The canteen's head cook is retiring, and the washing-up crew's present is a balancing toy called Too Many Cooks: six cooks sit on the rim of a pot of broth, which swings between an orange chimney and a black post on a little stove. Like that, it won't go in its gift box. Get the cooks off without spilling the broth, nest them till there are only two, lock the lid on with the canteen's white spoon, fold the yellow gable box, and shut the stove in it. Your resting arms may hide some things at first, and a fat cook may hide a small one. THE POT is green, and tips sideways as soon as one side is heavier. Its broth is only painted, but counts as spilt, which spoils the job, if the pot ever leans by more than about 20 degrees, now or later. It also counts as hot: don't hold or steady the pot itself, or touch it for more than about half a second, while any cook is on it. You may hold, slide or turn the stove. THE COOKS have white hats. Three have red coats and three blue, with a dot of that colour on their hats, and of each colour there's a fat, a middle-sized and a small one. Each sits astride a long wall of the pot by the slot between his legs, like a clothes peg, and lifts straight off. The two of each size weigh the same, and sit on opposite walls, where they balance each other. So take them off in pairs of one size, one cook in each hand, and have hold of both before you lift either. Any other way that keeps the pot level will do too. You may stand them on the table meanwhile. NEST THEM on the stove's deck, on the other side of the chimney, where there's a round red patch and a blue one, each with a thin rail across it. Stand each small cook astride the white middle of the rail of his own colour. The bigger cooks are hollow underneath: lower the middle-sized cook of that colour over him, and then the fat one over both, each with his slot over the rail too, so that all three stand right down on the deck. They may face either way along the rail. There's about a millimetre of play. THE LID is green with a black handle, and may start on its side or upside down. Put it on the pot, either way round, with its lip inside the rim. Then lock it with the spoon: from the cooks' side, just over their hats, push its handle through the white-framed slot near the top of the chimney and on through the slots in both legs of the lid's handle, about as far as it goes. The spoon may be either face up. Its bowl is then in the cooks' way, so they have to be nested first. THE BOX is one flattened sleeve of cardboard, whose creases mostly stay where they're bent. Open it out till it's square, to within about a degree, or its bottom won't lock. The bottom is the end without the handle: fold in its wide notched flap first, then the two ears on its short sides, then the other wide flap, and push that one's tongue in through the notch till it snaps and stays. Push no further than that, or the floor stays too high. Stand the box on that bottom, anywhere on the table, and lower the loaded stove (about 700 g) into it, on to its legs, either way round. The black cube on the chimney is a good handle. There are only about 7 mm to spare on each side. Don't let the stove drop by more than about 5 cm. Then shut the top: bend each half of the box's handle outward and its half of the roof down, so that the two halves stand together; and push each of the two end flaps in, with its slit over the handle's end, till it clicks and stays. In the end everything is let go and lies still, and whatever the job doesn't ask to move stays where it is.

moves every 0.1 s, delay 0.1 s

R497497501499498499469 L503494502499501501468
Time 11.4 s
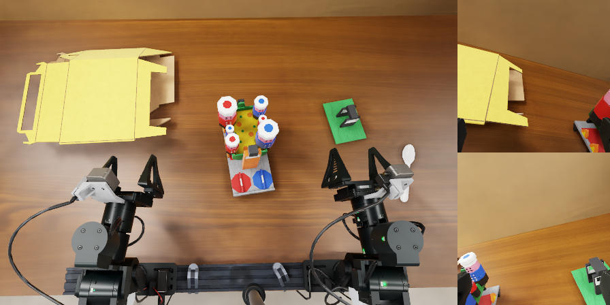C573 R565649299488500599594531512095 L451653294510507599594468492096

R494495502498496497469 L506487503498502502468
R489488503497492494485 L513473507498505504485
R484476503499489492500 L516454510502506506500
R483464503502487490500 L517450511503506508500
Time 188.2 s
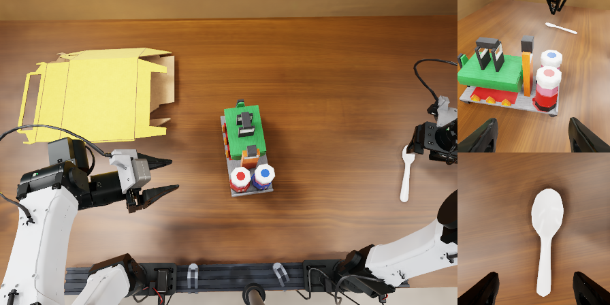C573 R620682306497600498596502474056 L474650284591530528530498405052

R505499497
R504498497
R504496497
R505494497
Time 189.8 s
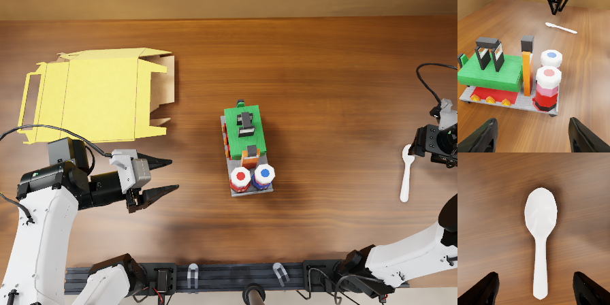C573 R621683305498600500596502472056 L474650284591530528530498405052

hold
R502501503
R504501506501500499500
R509505514502499498500
R514509521503499498500
R514517522
R513525521
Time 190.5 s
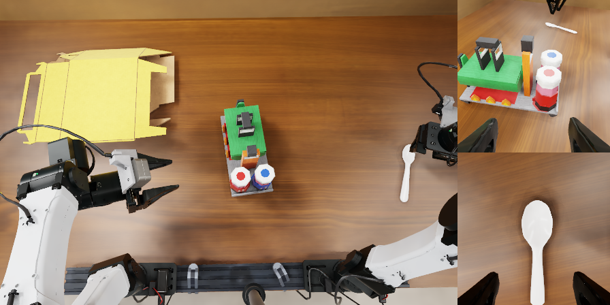C573 R624683309501600504596501473056 L474650284591530528530498405052

R508522514
R503521508497499501500
R501519505498498501500
R500521503497499502500
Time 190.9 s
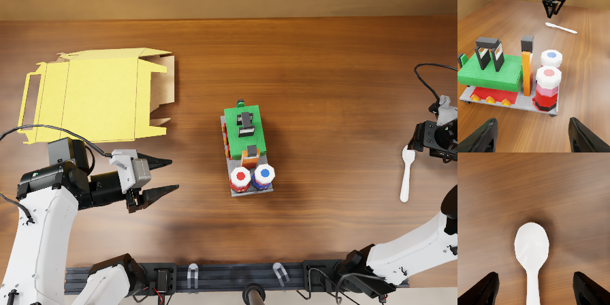C573 R626688312500600504596501473056 L474650284591530528530498405052

R497523499496499503500
R495524498495499503500
R495524497495499503500
R496524497495499503500
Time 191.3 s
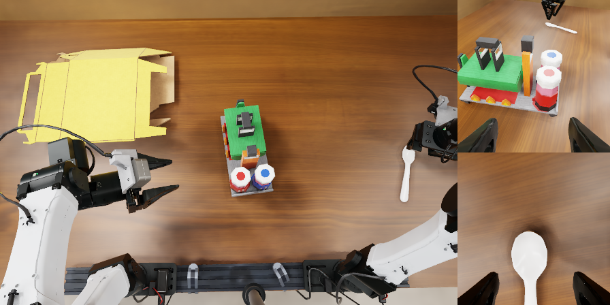C573 R626690312500600503596501473056 L474650284591530528530498405052

R496525497496499503500
R496525498496499503500
R495522497496499503500
R495519497496499503500
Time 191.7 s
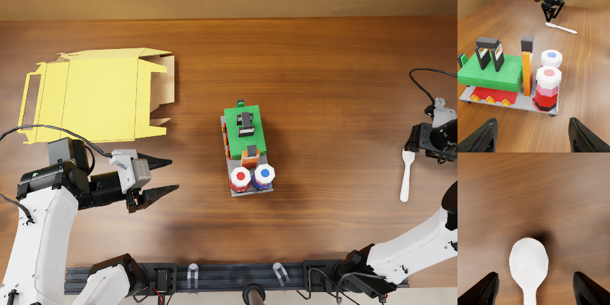C573 R626693312500600503596501473056 L474650284591530528530498405052

R495516497496499503500
R496515498496499502500
R496515498496499502500
R497513498497499502500
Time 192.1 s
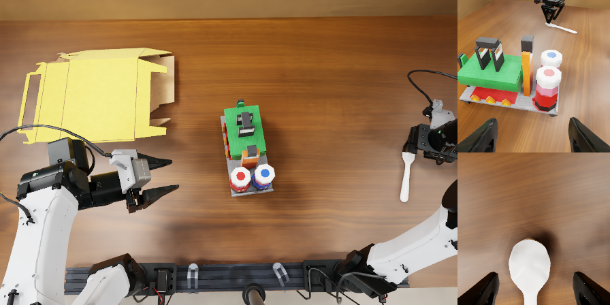C573 R625695311499600502596502473056 L474650284591530528530498405052

R498507499
R499503499
hold
hold
